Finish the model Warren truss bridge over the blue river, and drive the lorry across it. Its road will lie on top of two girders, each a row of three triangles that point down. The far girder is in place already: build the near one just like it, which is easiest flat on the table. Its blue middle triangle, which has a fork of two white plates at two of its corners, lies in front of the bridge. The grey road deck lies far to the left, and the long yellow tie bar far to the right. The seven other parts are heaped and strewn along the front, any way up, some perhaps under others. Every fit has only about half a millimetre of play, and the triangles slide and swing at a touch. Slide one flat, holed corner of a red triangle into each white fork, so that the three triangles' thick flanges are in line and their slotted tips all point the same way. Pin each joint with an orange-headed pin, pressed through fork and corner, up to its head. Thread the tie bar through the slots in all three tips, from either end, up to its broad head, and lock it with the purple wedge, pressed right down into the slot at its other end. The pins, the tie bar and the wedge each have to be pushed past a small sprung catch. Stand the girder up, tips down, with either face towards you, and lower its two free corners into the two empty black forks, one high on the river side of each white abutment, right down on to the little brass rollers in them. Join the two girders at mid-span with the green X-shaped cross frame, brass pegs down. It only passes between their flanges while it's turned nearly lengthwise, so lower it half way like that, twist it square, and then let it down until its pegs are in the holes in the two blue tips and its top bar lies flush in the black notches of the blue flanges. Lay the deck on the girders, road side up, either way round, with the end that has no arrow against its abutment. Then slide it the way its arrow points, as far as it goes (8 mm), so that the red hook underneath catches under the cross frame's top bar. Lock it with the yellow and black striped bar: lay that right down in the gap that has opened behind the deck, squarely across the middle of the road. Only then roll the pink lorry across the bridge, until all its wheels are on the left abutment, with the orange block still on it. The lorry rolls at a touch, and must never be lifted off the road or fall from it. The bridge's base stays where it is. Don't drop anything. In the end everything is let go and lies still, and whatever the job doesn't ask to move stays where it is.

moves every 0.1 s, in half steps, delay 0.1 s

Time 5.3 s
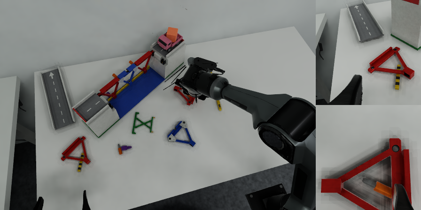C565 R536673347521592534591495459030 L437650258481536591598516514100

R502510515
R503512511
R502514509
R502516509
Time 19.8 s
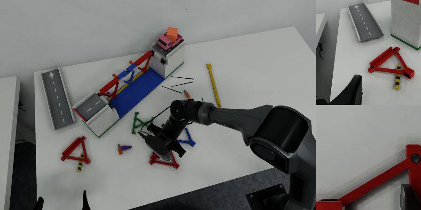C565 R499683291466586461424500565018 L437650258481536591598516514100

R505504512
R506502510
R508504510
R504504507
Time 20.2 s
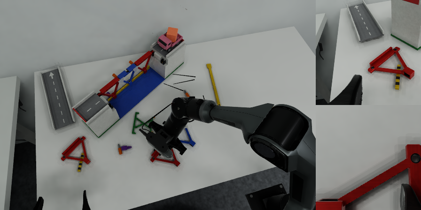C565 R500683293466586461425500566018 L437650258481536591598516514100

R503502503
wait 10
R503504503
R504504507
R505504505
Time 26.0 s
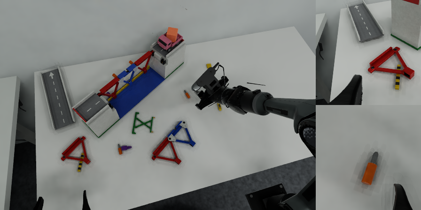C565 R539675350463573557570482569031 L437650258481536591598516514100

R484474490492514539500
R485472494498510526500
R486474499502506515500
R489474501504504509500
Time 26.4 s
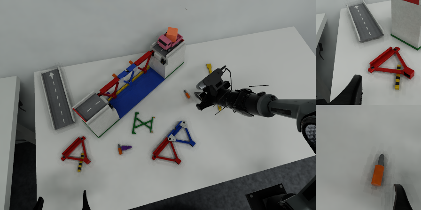C565 R539675349455569556576497565031 L437650258481536591598516514100

R489472503504504509500
R489472503504504509500
R489474503502504507500
R491476504502504507500
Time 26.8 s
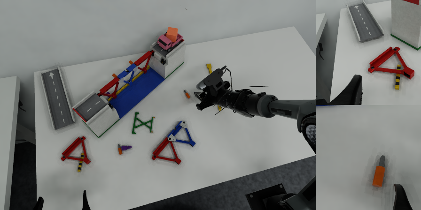C565 R538674349454568557577497564031 L437650258481536591598516514100

R493484502
R496490501
R496496501
R496498499
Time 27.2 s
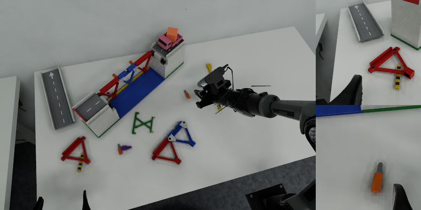C565 R538672349454567559578499562031 L437650258481536591598516514100

hold
hold
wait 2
R490504500500504500500
R478508499498510500500
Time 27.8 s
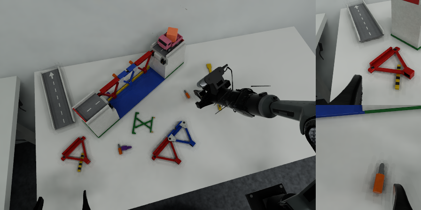C565 R537672349454566559579500562031 L437650258481536591598516514100

R472512497499516498500
R476520498499518498500
R480524499499520496500
R480524499499520496500
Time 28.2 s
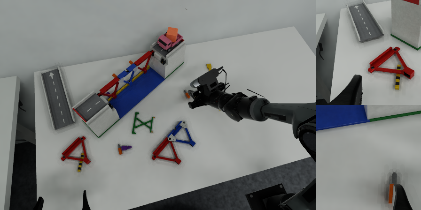C565 R532673348459566563584501554031 L437650258481536591598516514100

R479526501499518496500
R481530502499516498500
R489522503500508498500
R495522505
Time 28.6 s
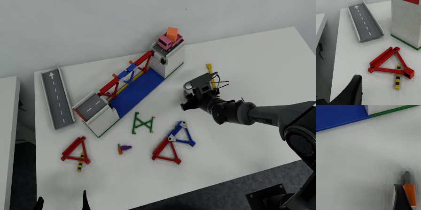C565 R529676348465567566589501546031 L437650258481536591598516514100

R499522506
R499524506
R497524503
R498518501
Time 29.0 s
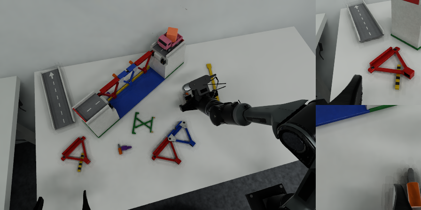C565 R529679348466567566589500545031 L437650258481536591598516514100

R498518501
R500520502
R500522502
R500518500
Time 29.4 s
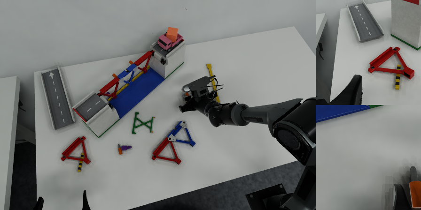C565 R529681348466567566589500545031 L437650258481536591598516514100

R500512500
R500508500
R500508500
R500508500
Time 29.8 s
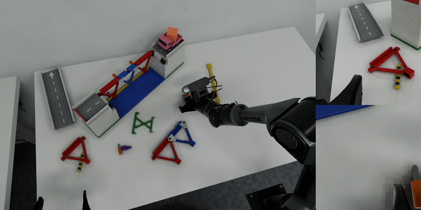C565 R529682348466567567589500545031 L437650258481536591598516514100

R500508500
R500506500
R500504500
hold
hold
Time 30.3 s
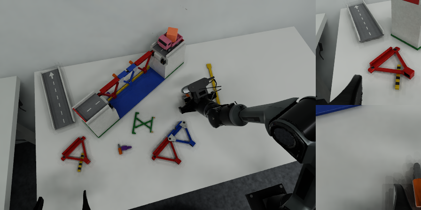C565 R529683348466567566589500546031 L437650258481536591598516514100

hold
R500500500500500500469
R500500500500500500469
R500500500500500500484
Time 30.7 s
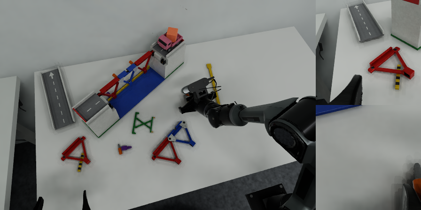C565 R529683348466567566589500546013 L437650258481536591598516514100

R500502500498500500491
R500500500498500500491
R500500500500500500491
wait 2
R497470497500498498491
R493442494500496498491
R474436481500482492491
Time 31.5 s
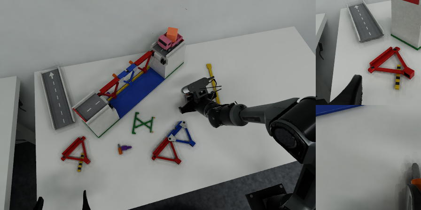C565 R529681348466567566589499546009 L437650258481536591598516514100

R454442468503468488491
R443462457502458484491
R440474450502454482491
R443480449505454481491
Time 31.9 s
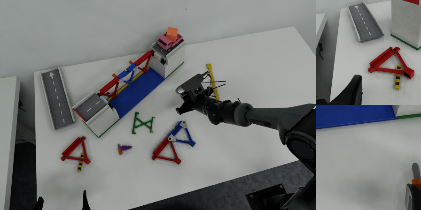C565 R522673343460569560580494560009 L437650258481536591598516514100

R446480450507454479491
R450480451507454479491
R454478454507456479491
R464482460506464483491
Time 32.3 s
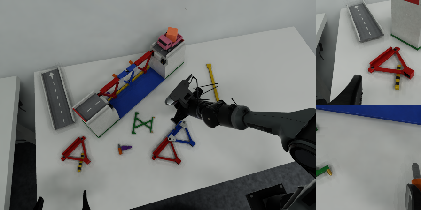C565 R513671335454573551561485578010 L437650258481536591598516514100

R475484469506470485491
R478486472507474487491
R479484470508472485491
R474484463511466482491
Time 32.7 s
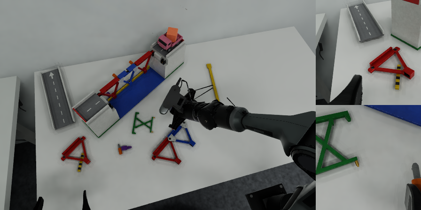C565 R509670330452575544546478586010 L437650258481536591598516514100

R473482458512462478491
R476482457512460476491
R478484457512462476491
R481486458513462474491
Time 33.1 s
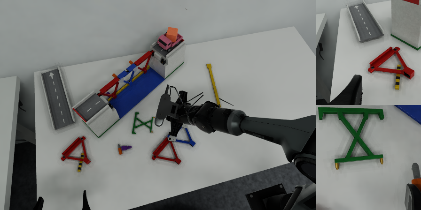C565 R505669324452579538523469592010 L437650258481536591598516514100

R485486459514460475491
R489486462515460473491
R490486465515460473491
R494488466515462471491
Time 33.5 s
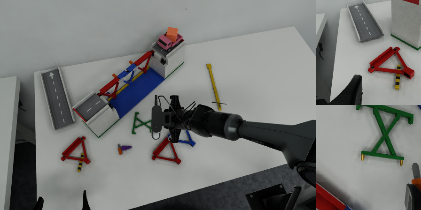C565 R503668317456583533497462592010 L437650258481536591598516514100

R497490468517462471491
R501490471517464471491
R502490474517464471491
R506492477518464469491
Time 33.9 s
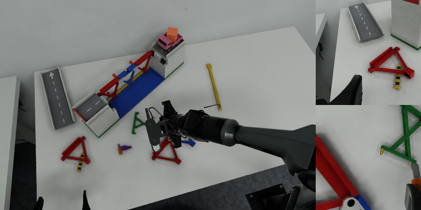C565 R502668312463587532472457586010 L437650258481536591598516514100

R508494477518464467491
R509494480518466467491
R511494482520468468491
R514496485520468468491
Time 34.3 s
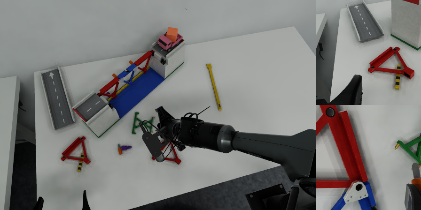C565 R503667308471590533448456573010 L437650258481536591598516514100

R515498487521468466491
R517498490519470464491
R517498490519470464491
R518500492519472464491
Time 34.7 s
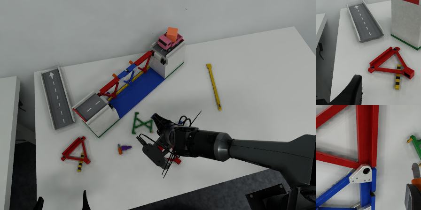C565 R505667306481590539429460557010 L437650258481536591598516514100

R520502495522472462491
R521502497522472462491
R523502497522472460491
R523502499522474460491
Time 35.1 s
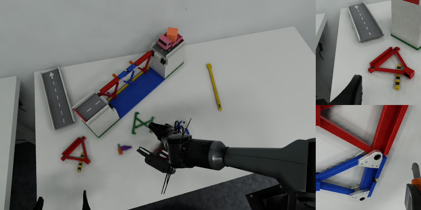C565 R507667305492587548412471538010 L437650258481536591598516514100

R523502499522474460491
R520500501522474460491
R520500501522474460491
R520506501522476460491
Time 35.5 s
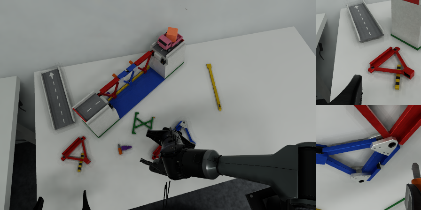C565 R509667305499583556404483523010 L437650258481536591598516514100

R521512499522478460491
R519518498515484471491
R515518498509492482491
R513518499504496491491
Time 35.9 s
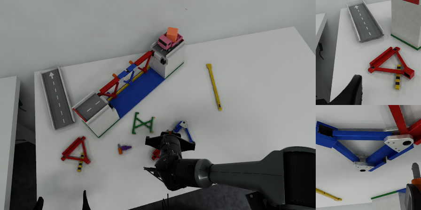C565 R510669305505577564401497511010 L437650258481536591598516514100

R511518499504498493491
R511518497503500495491
R507514496
R507510496
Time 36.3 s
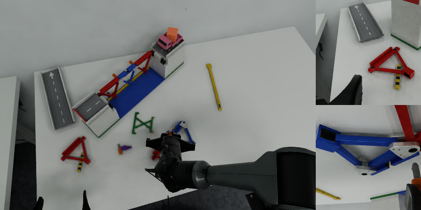C565 R510671305506576565400500509010 L437650258481536591598516514100

R507506498
R507504498
R509504498
R509504498
R507504498
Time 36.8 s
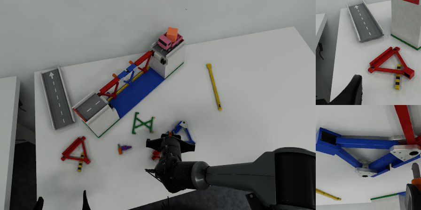C565 R510672305506575565400500509010 L437650258481536591598516514100

R504502499
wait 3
R499500496
R496498491
R498500493
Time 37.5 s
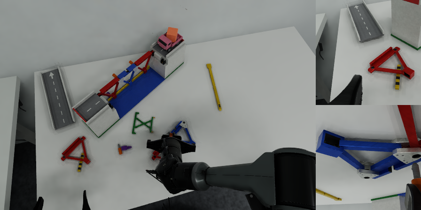C565 R511672304506575565400501509010 L437650258481536591598516514100

R499502496500500500491
hold
hold
hold
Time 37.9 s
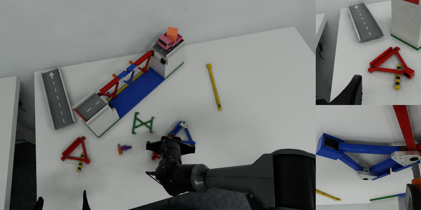C565 R510672303506575566400501508010 L437650258481536591598516514100

hold
R500506500
R500510500
R500512500
R498512500
R496508499
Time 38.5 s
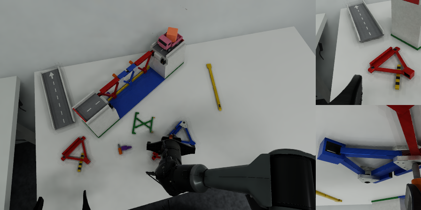C565 R511674303507575566400501509010 L437650258481536591598516514100

R496506499
R498506500
R498504500
R496504499
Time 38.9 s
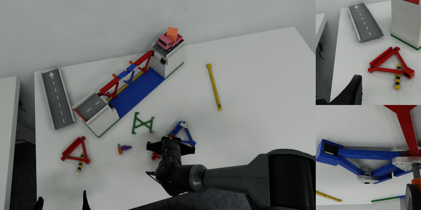C565 R511674303507575566400501509010 L437650258481536591598516514100

R496504499
hold
hold
hold
hold
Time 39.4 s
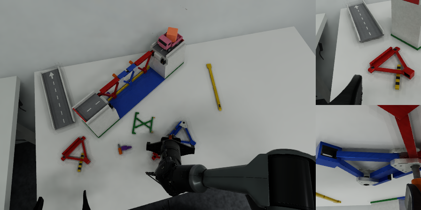C565 R510675303507575566400501509010 L437650258481536591598516514100

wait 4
R500500498
R499502496
R500508498
R500514498
R501518496
R501520496
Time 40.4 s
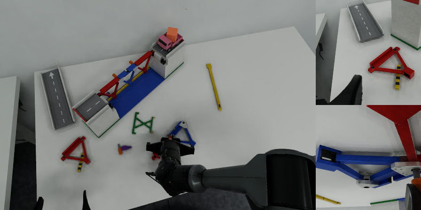C565 R510676303507575566400501509010 L437650258481536591598516514100

R499516496
R499510496
R499506496
R499504496
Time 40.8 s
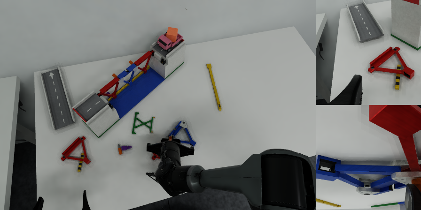C565 R511678303507575566400501509010 L437650258481536591598516514100

R499502496
R499504496
R499502496
R499502496
R499502498
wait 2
R500500500498500500521 L506504501486506505460
R501498502500500500521 L512506503475514510460
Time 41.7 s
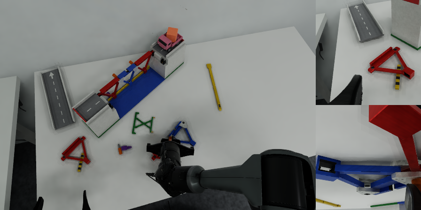C565 R510678303507575566400501509012 L437650258481537591598516513093

R501498502500500500515 L515508506466520514460
R503494505 L519510507464522514472
R503466505 L517510506466520512485
R501442502 L515510506470518511495
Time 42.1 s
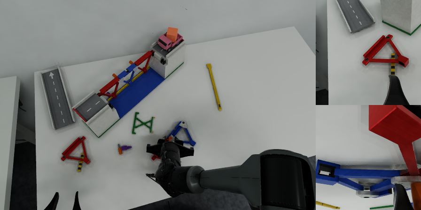C565 R510678302506576565400501508030 L440651258487550585597523501041

R522430520501512502500 L509508504477514509500
R542426539501524506500 L507506504484510506500
R538444538503522505500 L504504501491506504500
R550460549502528507500 L506504501489508503500
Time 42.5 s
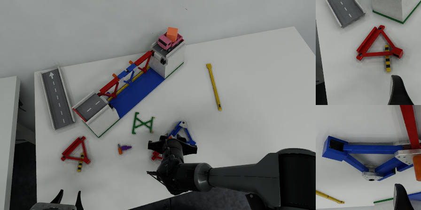C565 R513671304507577563401499512030 L441652259491559580596527492038

R560470556502534509500 L505506503487510503500
R559474552502534509500 L505504503489508503500
R565478553500536510500 L504506507483512504500
R571478557500538510500 L506510510474516504500
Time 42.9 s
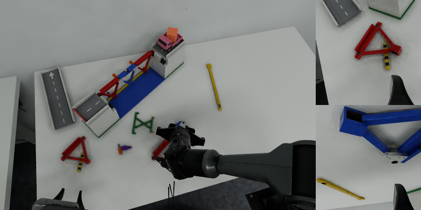C565 R520668311513578562404496526030 L442653260492563577595529486038

R564480551500534510500 L506510510475516502500
R564480549501536513500 L501512513473516502500
R568480552501538513500 L498516518469518501500
R557480543501534513500 L496512516473514500500
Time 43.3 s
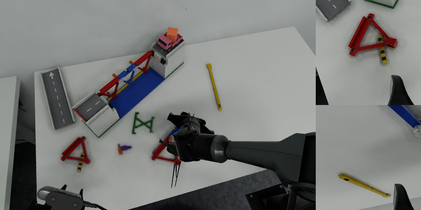C565 R530667318521579558410492543030 L441654261495574568592529474038

R564480542501536513500 L493516521474516496500
R572480541501540515500 L487520526471518493500
R560480533501532513500 L491518520477516494500
R565480530503534513500 L487522528478518490500
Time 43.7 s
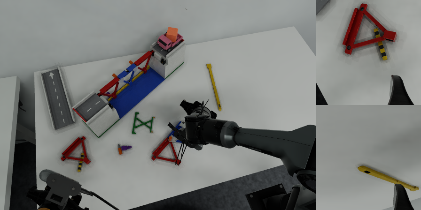C565 R539666324527581552420488559030 L439657265501583556589525462038

R573480530502538515500 L482530533475522486500
R560482525503532513500 L487524528481520487500
R564482524503534513500 L482528533484522482500
R570482524504538516500 L472538538483522477500
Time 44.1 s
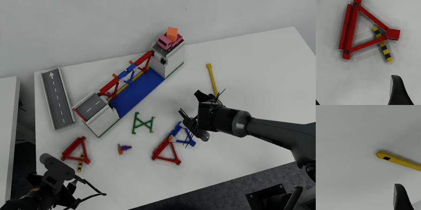C565 R549665328531582548432483572030 L435661270510589544586515451038

R559482521503532513500 L477532534488520481500
R560482517505532512500 L476538531493520478500
R562482515505534514500 L469542534498520475500
R560482515505532514500 L469542534500520475500
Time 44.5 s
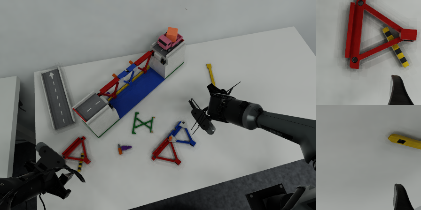C565 R558664331533584543446479582030 L429668276523591536581503442038

R569482513505538514500 L485526521502512482500
R576480510506542516500 L500510508501506488500
R585480507508548518500 L510502502500502492500
R586480503510548519500 L510500502500502492500
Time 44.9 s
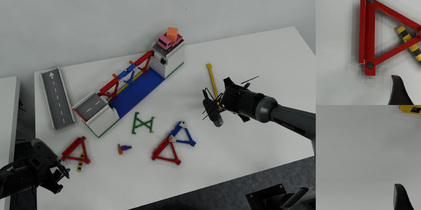C565 R569663332536586537466475591030 L425672279531589534577498437038

R583480498510548519500 L510500500500500492500
R580480495510548519500 L510498502500500492500
R576480492510548519500 L508498502
R572480491512548519500 L504500501
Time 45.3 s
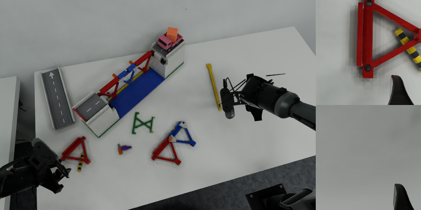C565 R582661332537588531492470595030 L426672279533588534577496437038

R569480488512548519500
R567480486514548520500
R564482481514548520500
R561482480514548520500
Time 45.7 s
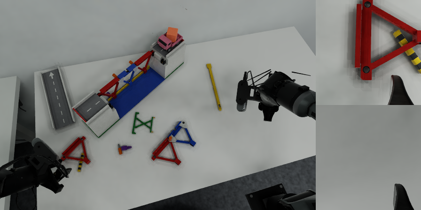C565 R592660330535590526520466592030 L426672279534588534577495437038

R555482478516546518500
R551482478516546518500
R547482475516546518500
R546482474518546521500
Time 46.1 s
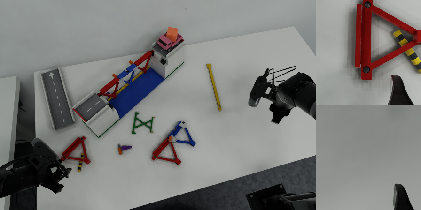C565 R601659326532592523545464582030 L426672279534588534577495437038

R539482475518546521500
R535482476518546521500
R529482474520546519500
R525484473520546519500
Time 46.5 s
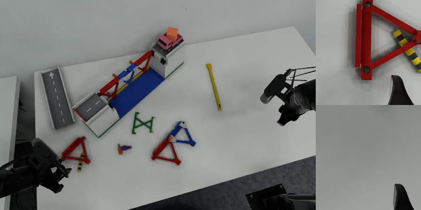C565 R606657321528593522567464565030 L426672279534588534577495437038

R521484474519546521500
R516484475519544521500
R512484478521544522500
R508486477521544522500
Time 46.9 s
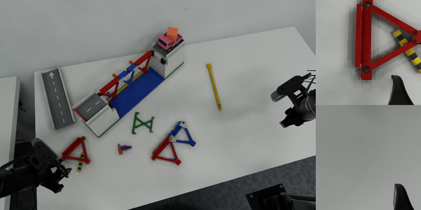C565 R609656316523594525585469541030 L426672279534588534577495437038

R501486478523544522500
R497486479523542524500
R490488481523542524500
R488488483522540526500
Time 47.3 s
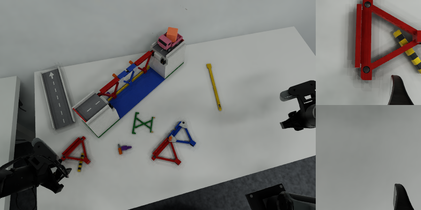C565 R608656312518594529595476521030 L426672279534588534577495437038

R483490484520538526500
R484490488519534521500
R486490490518530519500
R489488493515524516500
